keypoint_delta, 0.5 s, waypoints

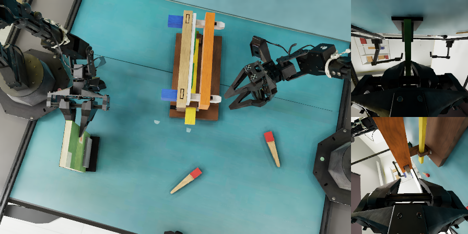R 140 839 246, -88 22 -42, 32 93 -17, 57. L -254 866 167, -6 26 -96, 100 0 -6, 15. Camera 979, 0 97 23, 100 0 0

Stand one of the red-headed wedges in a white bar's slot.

R496499471559599423634561447 L500500500485500501515500499
